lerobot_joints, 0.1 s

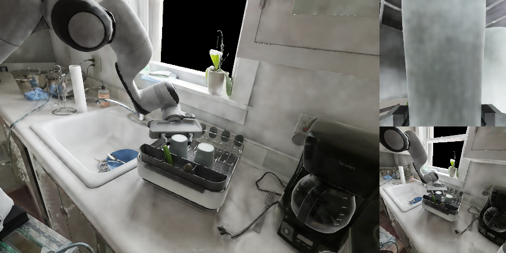R joints -40 45 21 -97 -69 71 16, 416 -370 160, -78 -59 -20, 60 -80 0, 65. Camera -109 -597 496, 85 31 -43, 39 -91 12
{"j1.pos": -39.5, "j2.pos": 45.1, "j3.pos": 21.4, "j4.pos": -97.4, "j5.pos": -68.6, "j6.pos": 71.2, "j7.pos": 15.5, "grip.pos": 84}

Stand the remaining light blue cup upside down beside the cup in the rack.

{"j1.pos": -39.7, "j2.pos": 43.5, "j3.pos": 21.4, "j4.pos": -98.1, "j5.pos": -68.4, "j6.pos": 70.9, "j7.pos": 14.7, "grip.pos": 100}
